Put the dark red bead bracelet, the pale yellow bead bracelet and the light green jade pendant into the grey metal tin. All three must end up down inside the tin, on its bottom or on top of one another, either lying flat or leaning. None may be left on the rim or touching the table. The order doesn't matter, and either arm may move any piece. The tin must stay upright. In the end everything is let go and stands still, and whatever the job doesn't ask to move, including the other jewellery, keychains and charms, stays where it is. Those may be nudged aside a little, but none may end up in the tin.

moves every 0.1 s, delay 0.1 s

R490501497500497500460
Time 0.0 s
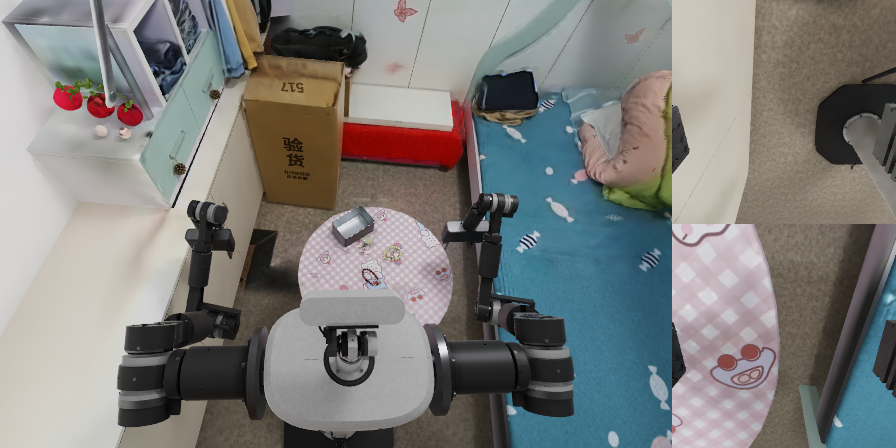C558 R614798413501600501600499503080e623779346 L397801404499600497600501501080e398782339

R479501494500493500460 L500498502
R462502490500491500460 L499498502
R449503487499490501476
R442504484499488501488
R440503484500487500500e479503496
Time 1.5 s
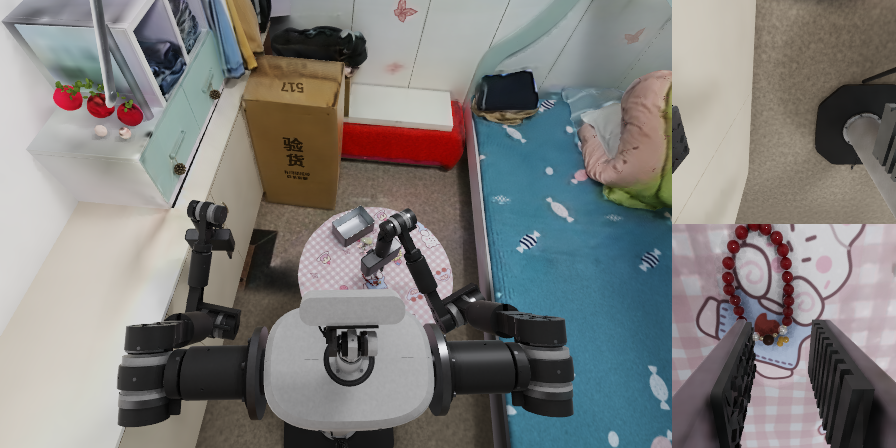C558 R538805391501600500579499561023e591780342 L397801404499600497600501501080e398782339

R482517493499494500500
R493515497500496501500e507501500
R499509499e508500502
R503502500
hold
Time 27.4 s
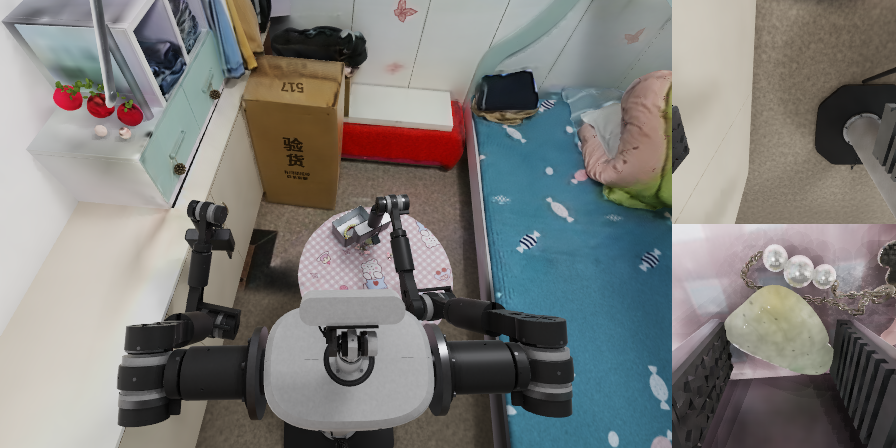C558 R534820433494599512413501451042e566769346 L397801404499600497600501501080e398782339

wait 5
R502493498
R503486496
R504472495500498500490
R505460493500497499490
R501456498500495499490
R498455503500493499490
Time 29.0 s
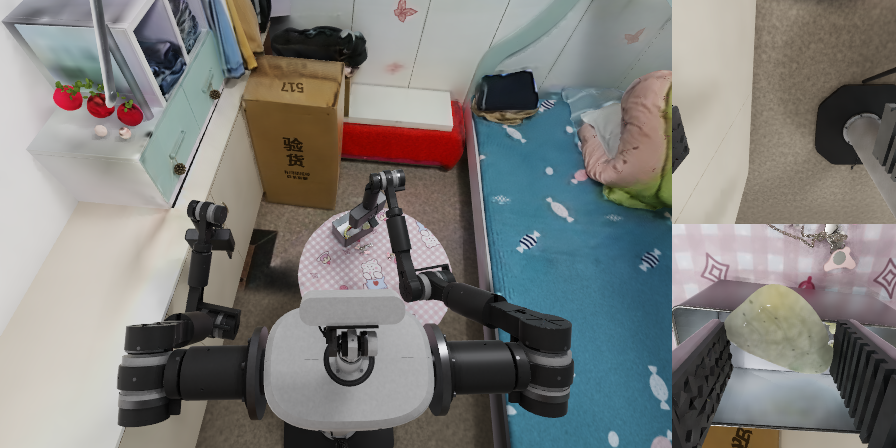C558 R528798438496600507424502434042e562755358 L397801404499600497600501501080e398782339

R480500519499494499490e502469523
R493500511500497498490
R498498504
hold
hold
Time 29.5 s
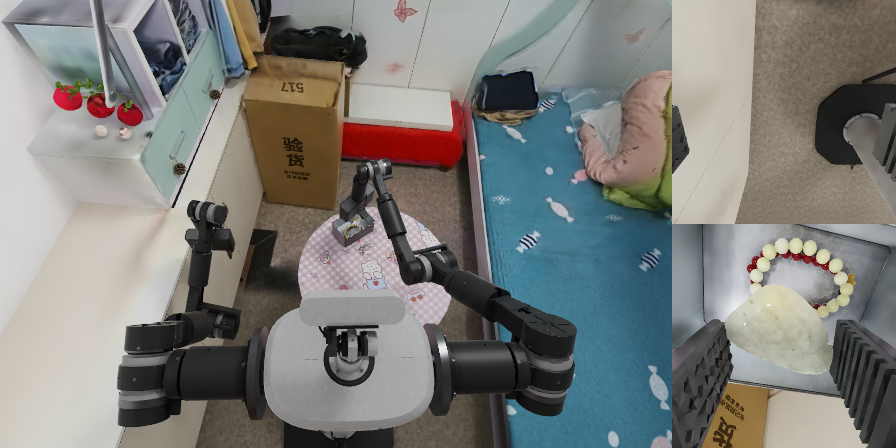C558 R521799444497600506429502429042e562745366 L397801404499600497600501501080e398782339

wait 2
R499512499
R498525498
R499533497
R499535498
R500527498
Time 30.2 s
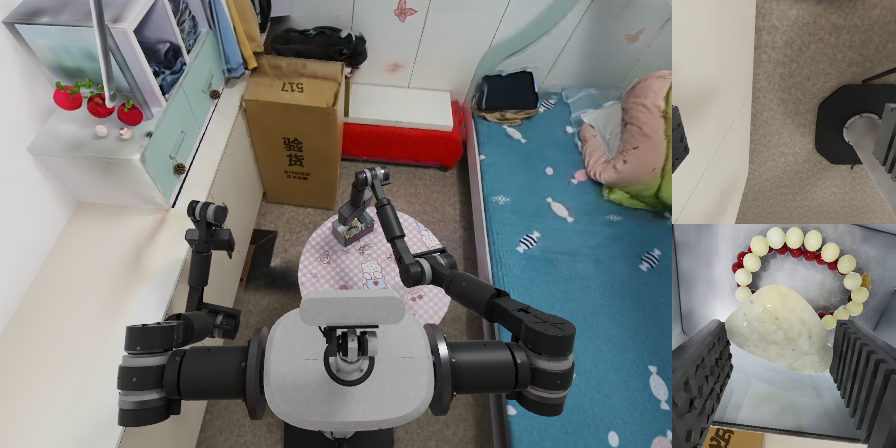C558 R519808445497600507429503429042e562747364 L397801404499600497600501501080e398782339

R501518498e508504501
R501509500500500501514e507502502
R503503501500500500511
R501500500500500500508
hold
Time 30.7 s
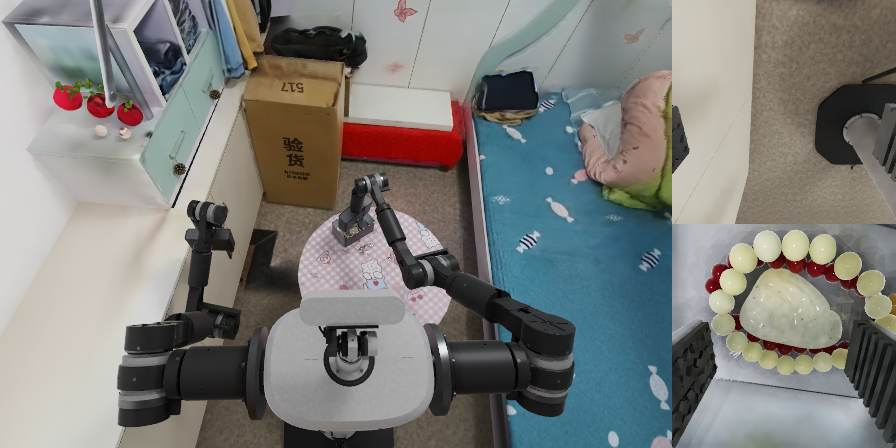C558 R520815444496600506429502429054e564749364 L397801404499600497600501501080e398782339

hold
hold
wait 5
R500488500
R500477500
R499460501
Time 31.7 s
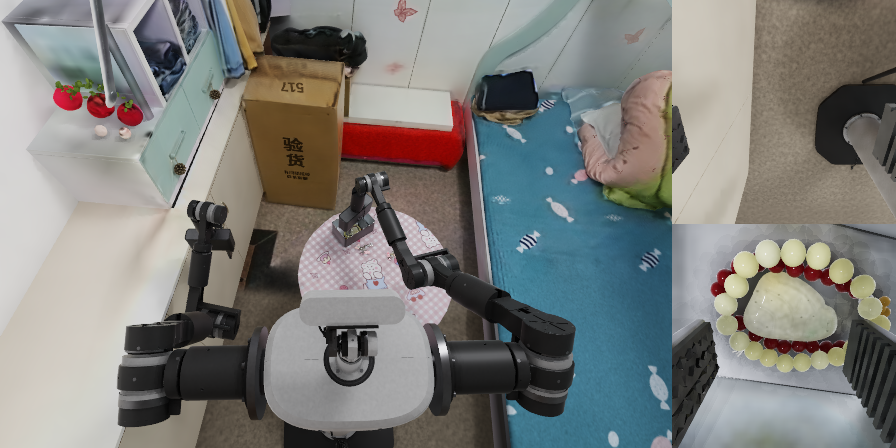C558 R520813443497600506429502429053e564748364 L397801404499600497600501501080e398782339

R500447501
R504445494501500500527
R508449485501500500527
R508464484501500500513
R508477486
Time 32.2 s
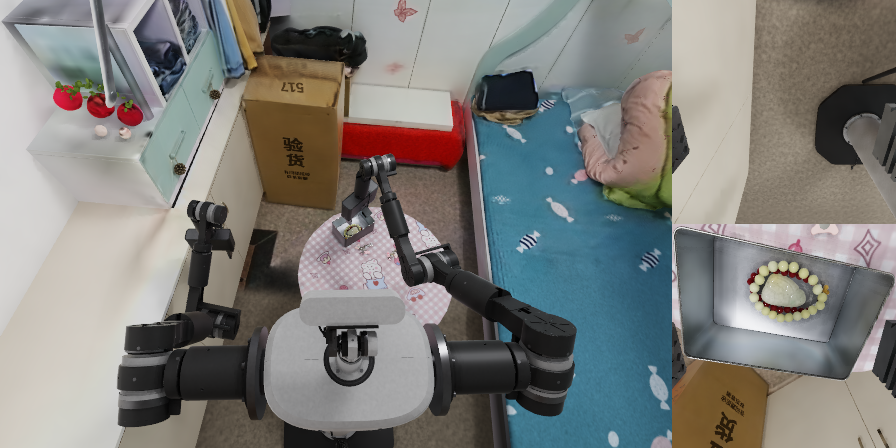C558 R522787439497600506429502429080e563746365 L397801404499600497600501501080e398782339

R505490492e507505500
R501498498e506502502
R502500501
hold
hold
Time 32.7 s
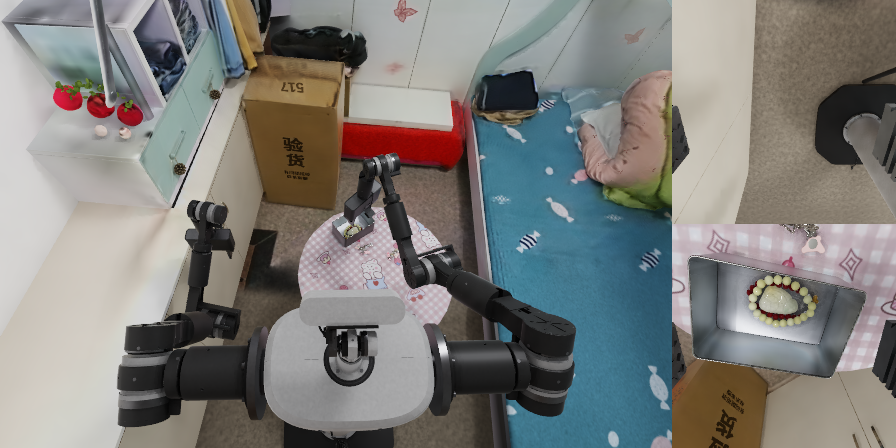C558 R524783436497600506429502429080e565748365 L397801404499600497600501501080e398782339

hold
hold
hold
hold
hold
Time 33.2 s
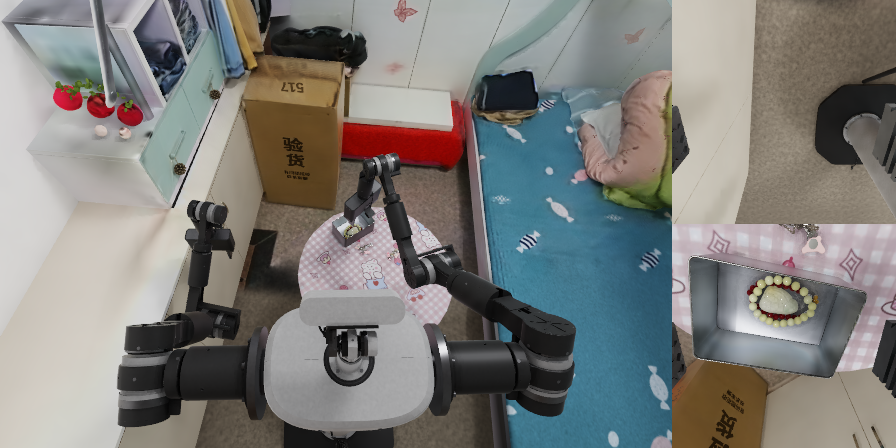C558 R524783436497600506429502429080e565748365 L397801404499600497600501501080e398782339

hold
hold
hold
hold
hold
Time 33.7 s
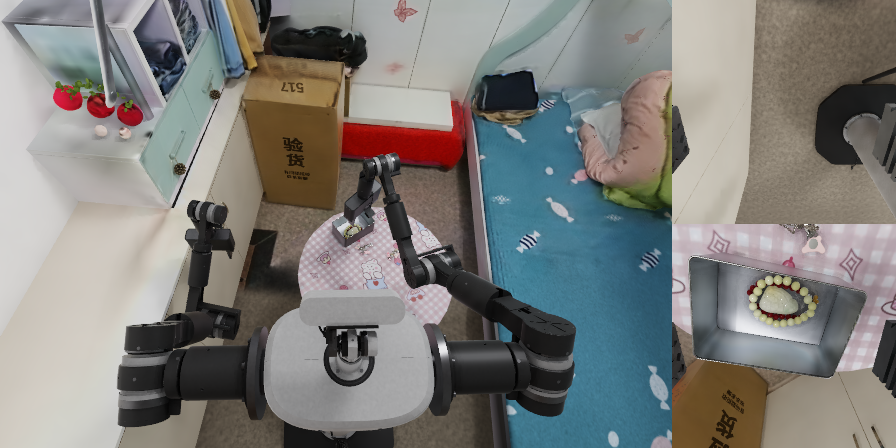C558 R524783436497600506429502429080e565748365 L397801404499600497600501501080e398782339

done
